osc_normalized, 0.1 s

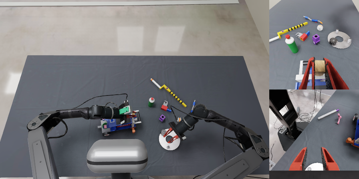R 258 -227 226, -42 61 -67, 85 52 -6, 32. L 408 -53 194, 11 -86 -51, -99 -11 -3, 14. Camera 65 -30 1208, 45 -3 -89, -3 -100 2

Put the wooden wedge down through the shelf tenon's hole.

[0.000, 0.000, 0.000, 0.000, 0.000, 0.000, 0.34, -0.001, -0.004, 0.000, -0.003, 0.008, 0.011, 1.00]
